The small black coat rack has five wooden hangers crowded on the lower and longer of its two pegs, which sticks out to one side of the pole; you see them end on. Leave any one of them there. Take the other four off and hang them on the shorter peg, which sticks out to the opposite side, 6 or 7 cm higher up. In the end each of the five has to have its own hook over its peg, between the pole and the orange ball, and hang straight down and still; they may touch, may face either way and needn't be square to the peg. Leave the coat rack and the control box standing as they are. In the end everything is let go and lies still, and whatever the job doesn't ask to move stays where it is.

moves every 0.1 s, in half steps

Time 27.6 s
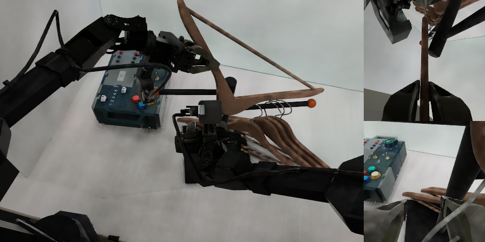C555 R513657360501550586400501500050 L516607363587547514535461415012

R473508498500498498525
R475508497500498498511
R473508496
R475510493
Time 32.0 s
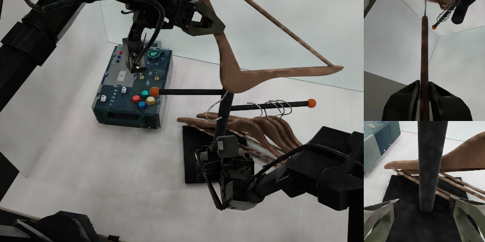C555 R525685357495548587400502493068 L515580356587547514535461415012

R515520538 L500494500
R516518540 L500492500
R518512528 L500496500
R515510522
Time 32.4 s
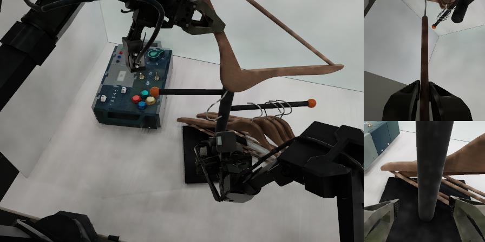C555 R525688362495548588400502493068 L515579356587547515535462415012

R513508522
R517510522
R519508520
R516508516
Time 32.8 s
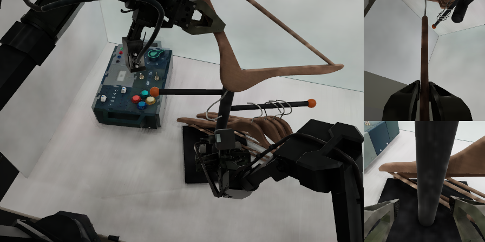C555 R525690365495548588400502493068 L515579356587547515535462414012

R516506514
R516504514
R516504516
R516504514
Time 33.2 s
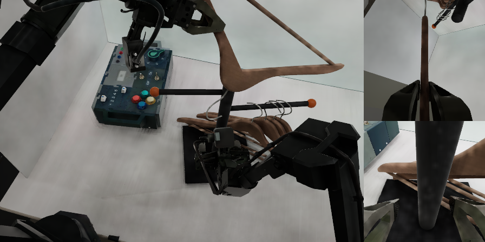C555 R525691367495548588400502493068 L515579356587547515535462414012

R518502510
R517500506
R517498506
R517498506
R517498506
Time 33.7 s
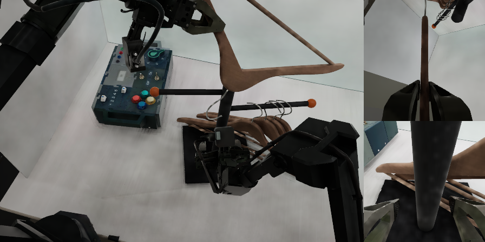C555 R525691367495548588400502494068 L515579356587547515535462414012

R512498502
R508500501
R506500499
R504500499
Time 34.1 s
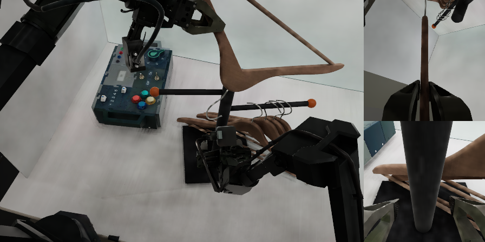C555 R526691368496548588400502495068 L515579356587547515535462414012

hold
hold
R502500498500500500460 L493500495508500499490
R502500498500500500460 L486496490516498496490
R502500498500500500466 L476500485527496494490
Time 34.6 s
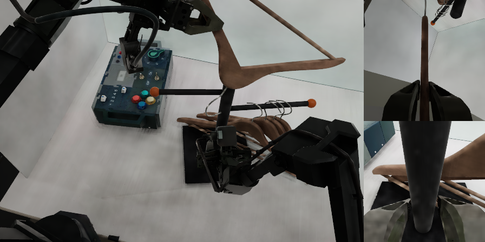C555 R526691368496548588400501495033 L514577355588544519535468412012

R500500500500500500485 L470504484533494493490
R502500500500500500491 L468506486538492495490
R502500500500500500491 L468508488540492494490
R502500500500500500491 L469512492540490496490
